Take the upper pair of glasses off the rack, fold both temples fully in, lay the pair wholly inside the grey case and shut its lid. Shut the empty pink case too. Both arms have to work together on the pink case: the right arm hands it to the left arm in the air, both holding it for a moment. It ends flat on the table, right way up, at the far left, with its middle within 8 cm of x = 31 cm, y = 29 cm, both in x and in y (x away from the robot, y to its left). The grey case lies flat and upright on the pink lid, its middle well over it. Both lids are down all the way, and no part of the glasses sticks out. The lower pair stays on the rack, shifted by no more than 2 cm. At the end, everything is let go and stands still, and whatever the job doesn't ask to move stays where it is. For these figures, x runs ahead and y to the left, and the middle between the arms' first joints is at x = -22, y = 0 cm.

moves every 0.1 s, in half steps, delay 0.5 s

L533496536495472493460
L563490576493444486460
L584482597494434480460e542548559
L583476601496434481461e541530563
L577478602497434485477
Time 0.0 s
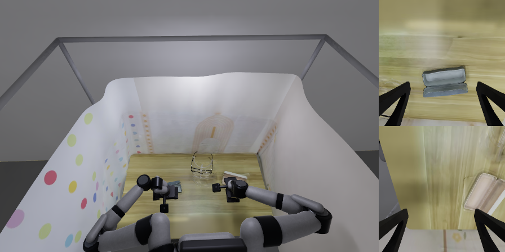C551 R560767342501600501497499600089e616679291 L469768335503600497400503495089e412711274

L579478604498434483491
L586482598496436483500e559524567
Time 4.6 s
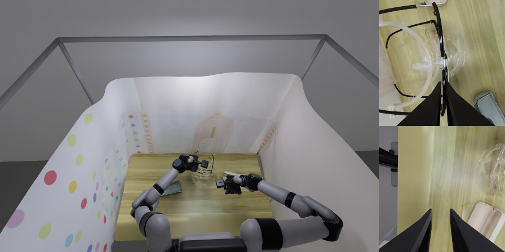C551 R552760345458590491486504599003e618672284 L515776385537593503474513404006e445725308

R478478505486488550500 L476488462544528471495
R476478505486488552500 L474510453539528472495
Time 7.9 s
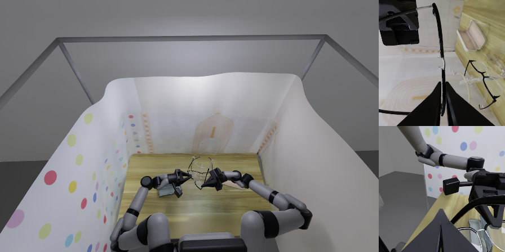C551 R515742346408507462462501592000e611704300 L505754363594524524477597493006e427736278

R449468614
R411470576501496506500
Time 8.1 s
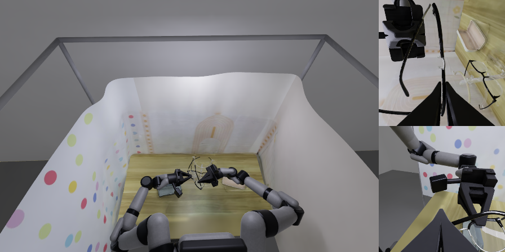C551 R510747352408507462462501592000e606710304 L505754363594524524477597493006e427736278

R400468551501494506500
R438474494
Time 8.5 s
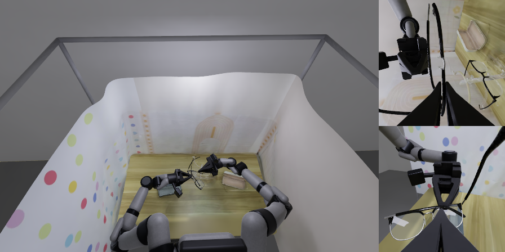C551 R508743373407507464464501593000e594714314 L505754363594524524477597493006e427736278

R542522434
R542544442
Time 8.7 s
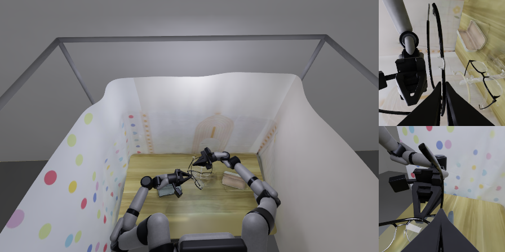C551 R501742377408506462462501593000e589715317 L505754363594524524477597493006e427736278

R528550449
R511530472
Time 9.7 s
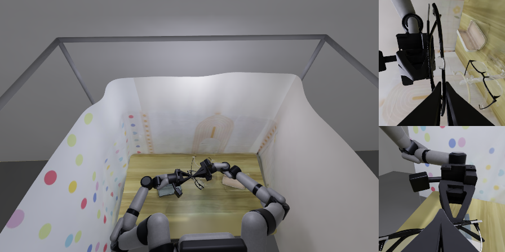C551 R510746362408506461461501592000e601713308 L505754363594524524477597493006e427736277

R599556523504522439534 L422596466465438508495
R597554526506522440517 L422596464465438508495
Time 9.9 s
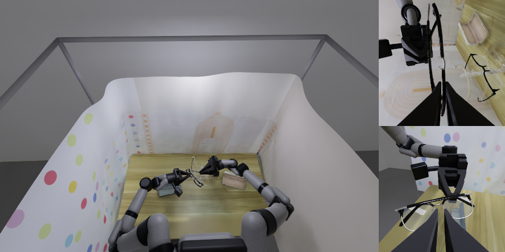C551 R521749366408518466466504594029e605709307 L498755365587527541478596485006e424735270

R599556527506520440506 L424594464463438508495e541532421
R597556524506520440500 L423590468466438506495e547538437
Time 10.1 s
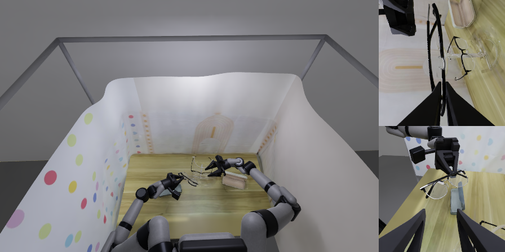C551 R532756369411537473475510596056e608702305 L488766363575536556480592466006e421733258

R595556524505520442500 L419582475469436509495
R593554523505520442500 L455550483482464506495
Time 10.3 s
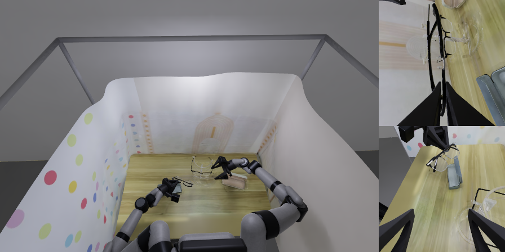C551 R542763371420556480485514598084e610696303 L479774361559545567486587453006e421733249

R593554525505520442500 L494510492496492501495
R588556526505520442500 L502494500
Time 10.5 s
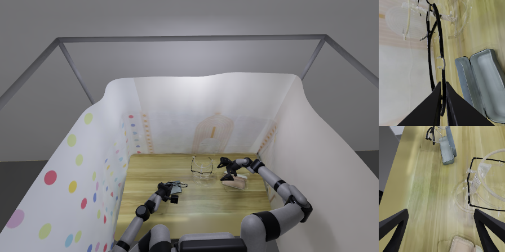C551 R555771374437577488499514599089e611691303 L468787357537559572498578437006e425736240

R586558526505520442500
R543534516504510466500
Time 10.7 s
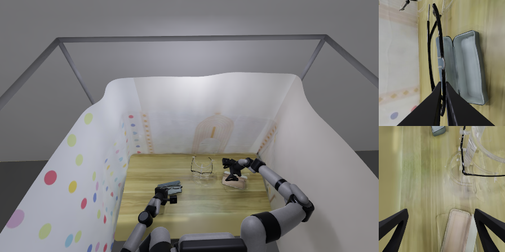C551 R563776375450586492507513599089e611689303 L461794355522567571508572431006e428739237

R501510506500502492500
R489498504
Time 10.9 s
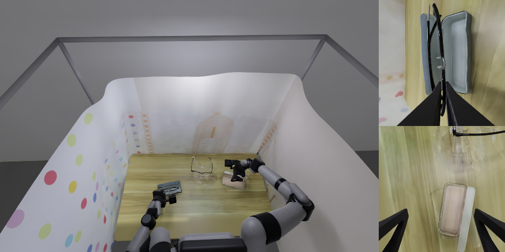C551 R575782377470595497517508598089e609689304 L460796354519568571511570429006e429740236

R489498504
R491500502
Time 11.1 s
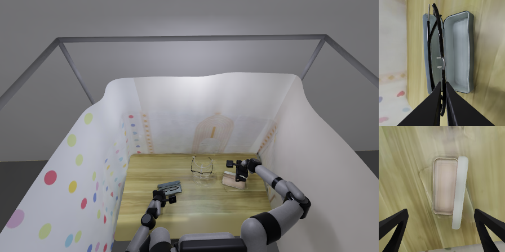C551 R586788380492600500526502596089e607690306 L460795354519568571511570430006e429740236

R491500502
R496498501
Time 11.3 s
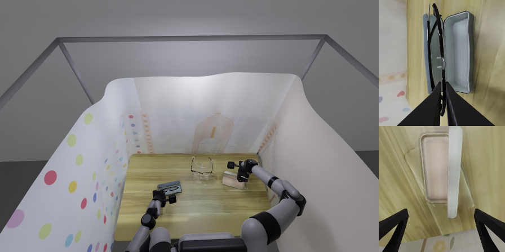C551 R587789380496600500528501596089e606691308 L460795354519568571511570430006e429740236

hold
hold
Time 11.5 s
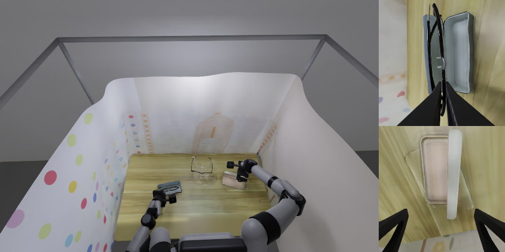C551 R587789380496600500527501596089e606691308 L461795354519568571511570430006e429740236

hold
hold
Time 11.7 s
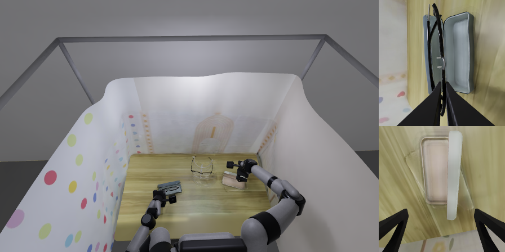C551 R586789380496600500527501596089e606691308 L461795354519568571511570430006e429740236

R500542502 L503526507
R501582506 L503550513500504500495
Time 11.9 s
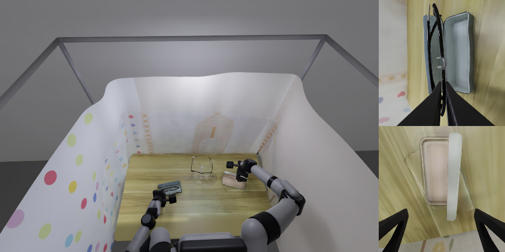C551 R586789381496600501527500596089e605691308 L461795354519568571511570430006e429740236

R491586475 L497560520
R478568442 L491548529
R477538431 L492536533
R490520434 L494540527
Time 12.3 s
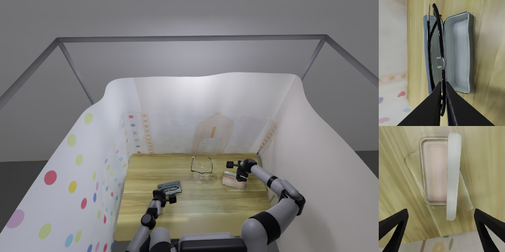C551 R586790382496600501528500596089e605693309 L461796355520568571509570430006e429740237

R496528436 L491530522
R493540441 L494518519
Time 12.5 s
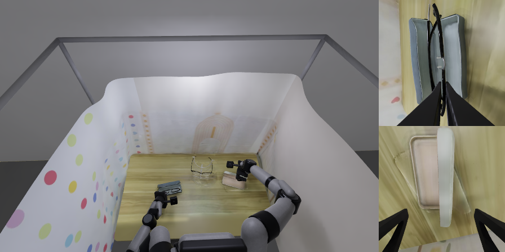C551 R587799381496600501528500596089e604697309 L462804355521569569508569428006e430742240

R497542458 L495510511
R499536477 L498508502
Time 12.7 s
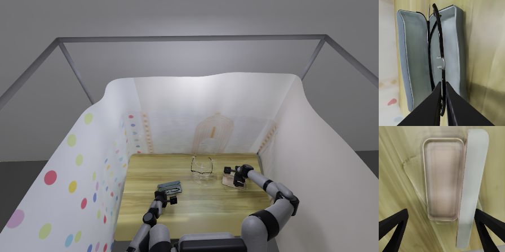C551 R582803375495600501526500596089e605699308 L462808358521569569508570429006e431743243

R500500500 L500500500
R500500500 L500500500500500500495
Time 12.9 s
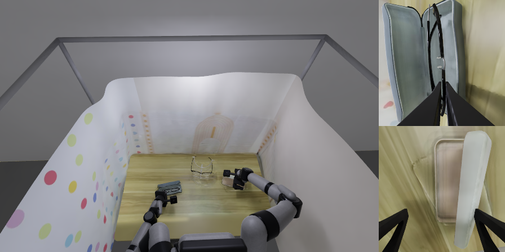C551 R582804370495600502527499596089e606699306 L461811360521568570508570429006e432745245

hold
R499504496
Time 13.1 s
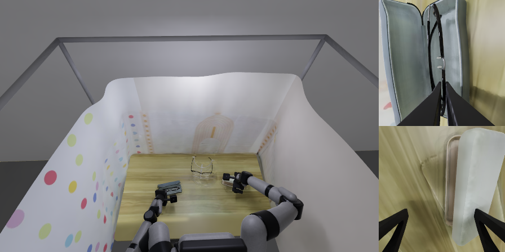C551 R581809366495600501527500596089e607700305 L461811361521568571508571430006e433746246

R499504496
R501504496
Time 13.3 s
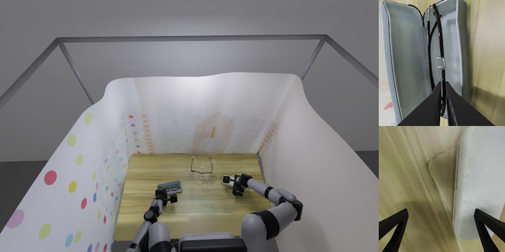C551 R582811364496600500528501596089e607701305 L461812361521568571508571430006e433746246

R500510492 L495500503490498498495
R498514489 L491500504481498496495
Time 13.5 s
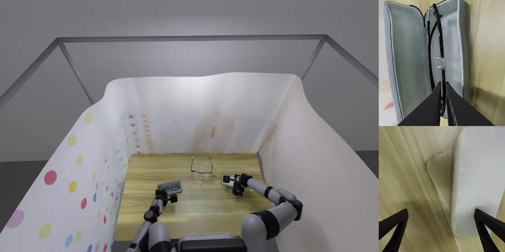C551 R582810365496600500528501596089e607701305 L462811361521567571508571430006e433746246

R499512494 L491500504484498496495
R498504498 L495500503
R505482507 L498500502498500500514
R509460514 L498502500498500500507
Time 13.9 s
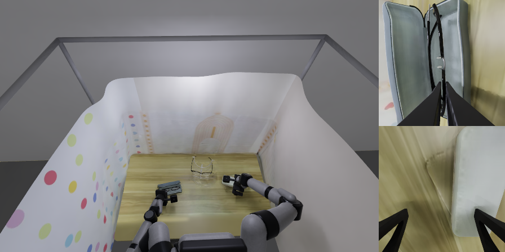C551 R582810365496600500528501596089e607701305 L462811361522569569509569428006e432745247

R530464531 L501492488498498498505
R555480545 L503480478
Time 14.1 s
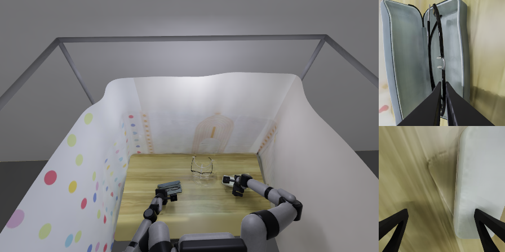C551 R582811364495600500528501596089e607701305 L461811362523572565509565425006e432745248

R571496547 L504472474
R564504541 L507478469
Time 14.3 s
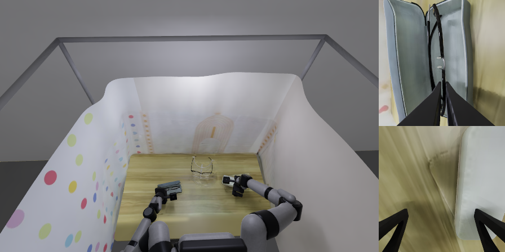C551 R582811364495600500528501596089e607701305 L461811362523573565509565424007e431745248

R526504522 L512476482477496501514
R499504504 L522474495459490501514
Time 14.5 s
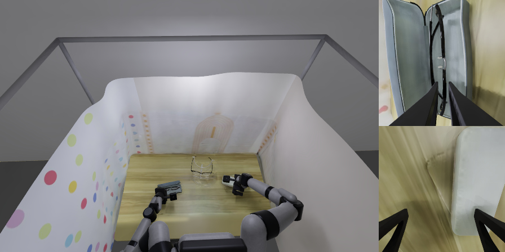C551 R582806367495600501526500596089e607699305 L461810362522573565510565424013e431744247

R489504493 L527454518457488500509
R493504494 L520444529461488501500
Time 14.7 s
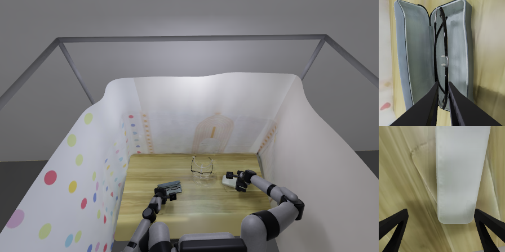C551 R592805372496600502528499596089e607699305 L461806360522572566510565425013e430743245

R493504494 L510440547467490503540
R495504495 L506434565471492502540
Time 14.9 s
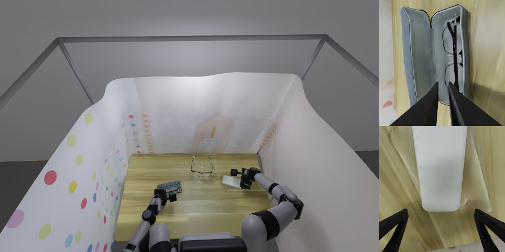C551 R597805376496600502529499596089e607699306 L461806356521577560511559420017e429742245

R495504495 L496454552487494503540
R497502497 L496476528500498502531
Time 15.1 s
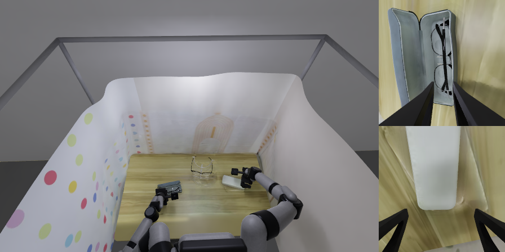C551 R596805376496600502528499596089e607699306 L464803356519587546515544411026e428742250

L500502500500500500520
L501508494498500500508
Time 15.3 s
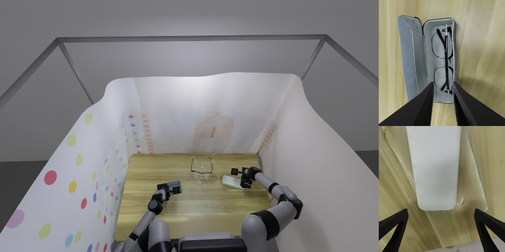C551 R596805376496600502528499596089e606700306 L467797360518594531518527406049e428741261

L501504496
L500504498
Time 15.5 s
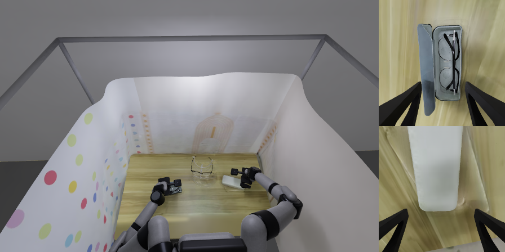C551 R595806376496600502528500596089e606700306 L466792366516594529519525405076e427740267

hold
hold
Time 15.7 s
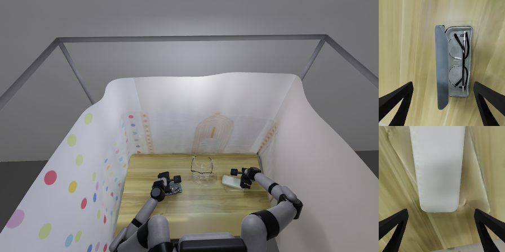C551 R595806376496600501528500596089e606700306 L466792366516594529519526405088e427740268

hold
hold
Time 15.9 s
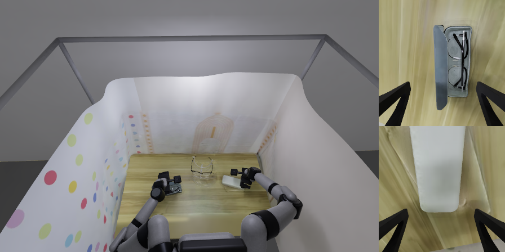C551 R595806376496600501528500596089e606700306 L466792365516595528519525405089e427740268

R497522495 L500528498500498500500
R492546492 L500556498
R490562491 L506564483500496500500
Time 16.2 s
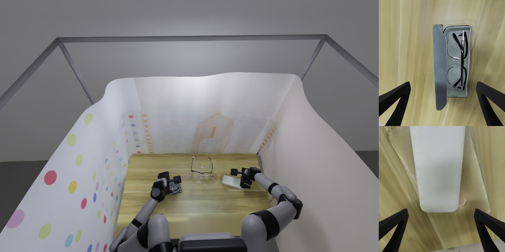C551 R595806376496600501528500596089e606700306 L466792365516595528519525405089e427740268

R495564497 L508552473
R499542506 L512528458
R498526508 L511512445
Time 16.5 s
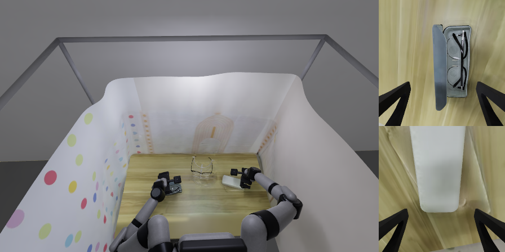C551 R594808375496600501527501596089e606701307 L466796365516595528520525405089e429741267

R500510508 L510516447
R504500509 L502532455
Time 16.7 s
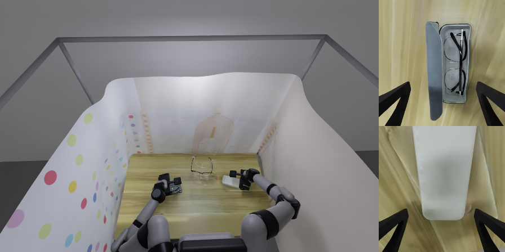C551 R593815373496600499527502596089e604706307 L467803363516595527521524405089e430743265

R503500505502500500460 L497528477
R503500505502500500460 L498522491e498498498
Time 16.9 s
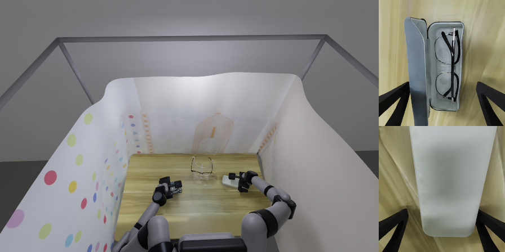C551 R593818373496600499527502596089e603708308 L468805360516595528522524405089e430743263

R503500503502500500460 L497508505e497496505
R503500503502500500460 L495504503
